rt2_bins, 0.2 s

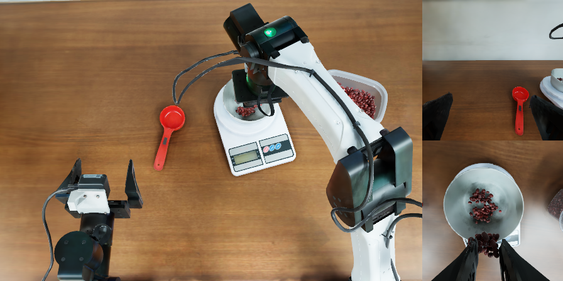R 397 -47 134, 10 0 -100, 12 -99 1, 21. L 243 244 180, 99 0 -11, 0 -100 1, 95. Camera 31 35 904, 34 1 -94, -1 -100 -2

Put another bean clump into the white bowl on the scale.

0 143 126 126 130 122 127 202 128 128 128 128 128 128 0
